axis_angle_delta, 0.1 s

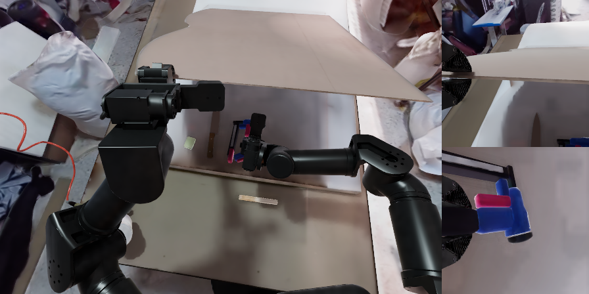R 562 -86 106, 50 -26 -83, -44 -90 1, 35. L 616 153 523, 76 -11 -64, -62 20 -76, 9. Camera 229 94 948, 38 -5 -92, -23 -97 -5

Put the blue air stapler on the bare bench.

right position: 0.3 0.0 0.6; rotation: 0.04 -1.00 -0.04 0.9; gripper: 0.0
left position: 0.0 0.0 0.0; rotation: 0.16 0.91 -0.38 0.1; gripper: 0.0
